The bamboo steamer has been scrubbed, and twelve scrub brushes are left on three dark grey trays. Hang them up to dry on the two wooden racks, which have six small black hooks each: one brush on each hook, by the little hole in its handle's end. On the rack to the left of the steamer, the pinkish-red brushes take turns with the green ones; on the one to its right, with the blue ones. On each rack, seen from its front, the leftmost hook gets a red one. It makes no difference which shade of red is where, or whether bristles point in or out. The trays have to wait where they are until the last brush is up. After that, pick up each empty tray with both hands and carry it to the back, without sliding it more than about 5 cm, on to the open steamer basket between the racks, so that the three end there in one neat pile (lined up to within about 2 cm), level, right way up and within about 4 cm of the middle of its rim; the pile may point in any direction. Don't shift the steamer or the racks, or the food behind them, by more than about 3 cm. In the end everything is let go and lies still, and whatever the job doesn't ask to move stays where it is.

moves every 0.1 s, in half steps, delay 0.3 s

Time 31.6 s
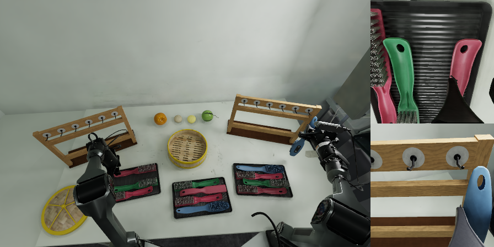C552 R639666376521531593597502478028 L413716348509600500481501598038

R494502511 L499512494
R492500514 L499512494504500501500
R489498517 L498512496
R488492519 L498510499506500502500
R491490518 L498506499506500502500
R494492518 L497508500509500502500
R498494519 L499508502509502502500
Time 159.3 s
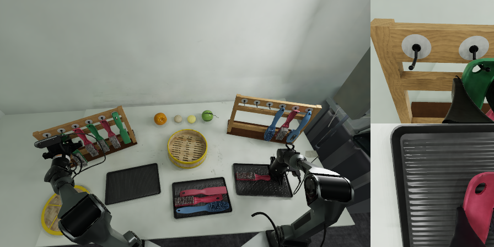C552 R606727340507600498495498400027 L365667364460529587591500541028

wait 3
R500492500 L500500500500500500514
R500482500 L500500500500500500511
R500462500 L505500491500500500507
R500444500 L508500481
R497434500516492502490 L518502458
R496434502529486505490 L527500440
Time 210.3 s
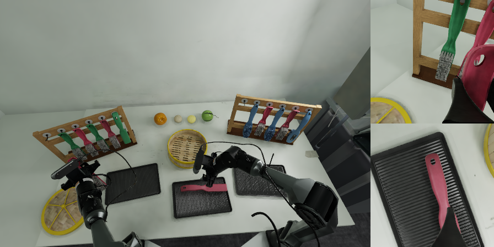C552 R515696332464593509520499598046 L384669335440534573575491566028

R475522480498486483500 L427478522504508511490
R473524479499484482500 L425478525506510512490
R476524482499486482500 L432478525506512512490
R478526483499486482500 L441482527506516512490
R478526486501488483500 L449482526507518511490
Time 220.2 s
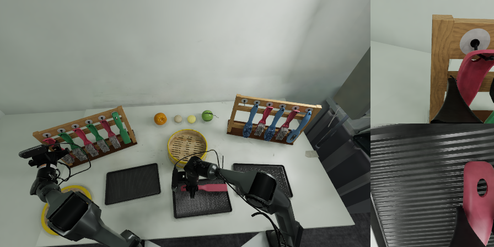C552 R504721328497600498499502600028 L351669358461520590592500540039

R517418526510518533490 L516502470
R525420533511520534490 L512502484
R523432528511518529490 L509502492
R527432534512520530490 L508504493
R535430540514524534490 L507504491498498499500
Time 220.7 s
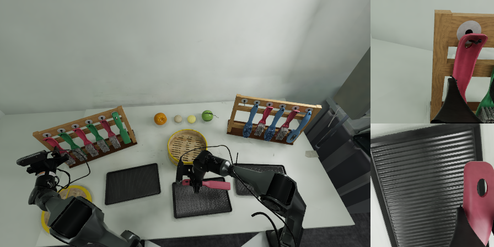C552 R508708330482598503509499600028 L354668350460519590591500540038

R527440531512518527490 L507504491
R532438537513522528490 L507504491
R538436542517526531490 L504506488
R528446532514520524490 L503506490
R533442539517522526490 L503506490
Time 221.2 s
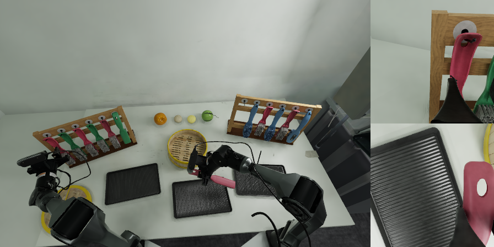C552 R515699337468594512524495597028 L355668350460519590592500540038

R540438544519526530490 L506506489
R549432551523532533490 L507506488500498497500
R554430557524534534490 L507504488
R554432557525536533490 L507504488
R556432559527536531490 L507504488
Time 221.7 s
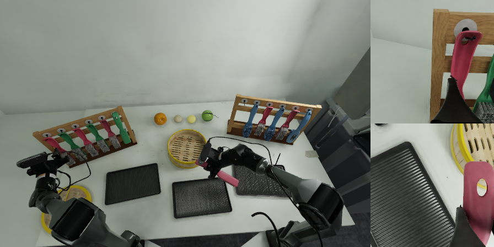C552 R524692345457586527542493590028 L355668348460520589591500541038

R556432559529536531490 L509504489498498499500
R557432560529536531490 L509504489
R559434561531538529490 L509504489
R560434560530538526490 L507506488500496497500
R562434561532538525490 L505506487
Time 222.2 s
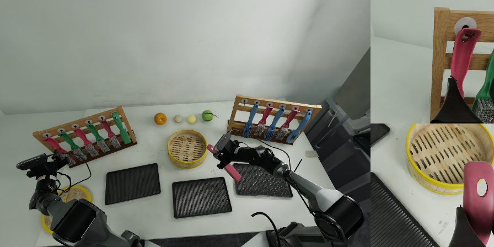C552 R535684356452572550565491575028 L356668347459520589591500542038

R563434562532538525490 L505506487
R564436560533540523490 L503504487
R566436562534540521490 L503504487
R566438562534542519490 L505504487
R566438562534542519490 L507504488500496497500
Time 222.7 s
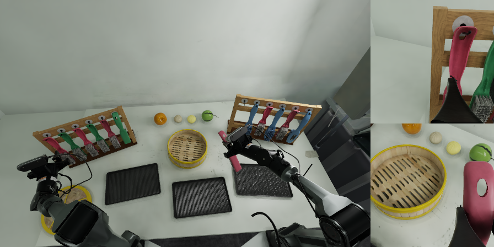C552 R547677368458555572584492554028 L357668345458520589590500543038

R564446560532542517490 L509504489
R561452558530542516490 L507504488
R543462539523528510490 L503506490
R540462534521528509490 L503506490
R537462534522528507490 L505506491
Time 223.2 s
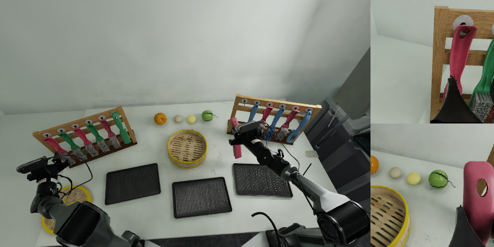C552 R558670381476537590596494528028 L358667343457520588590500544038

R534460534522528507490 L505506491
R528458532523526506490 L506506492498498499500
R520458526522524504490 L506504492
R518460522522522504490 L506506492
R516462518519520505490 L503506492
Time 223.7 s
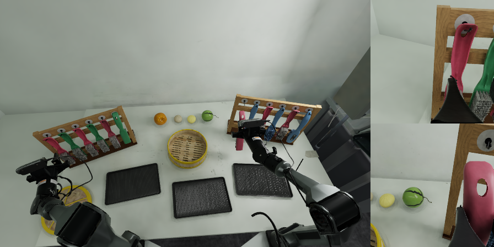C552 R566669388493527596600497508028 L358668342456520588589499545038

R515462514518516504490 L503508492
R510462513518518504490 L505506491
R509464515520524503490 L506506492500498497500
R510464516522528502490 L506506492
R511466509519520502490 L505506494
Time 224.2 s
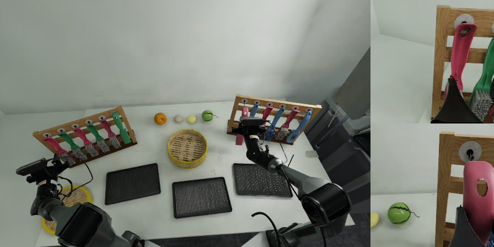C552 R568668392505520598600498495028 L358668341456521587589500545038

R509466502514512501490 L505506494
R506466499510506503490 L504506495
R501468498509502502490 L504506495
R501468498509502502490 L504504495
R501468498509502502490 L504506495
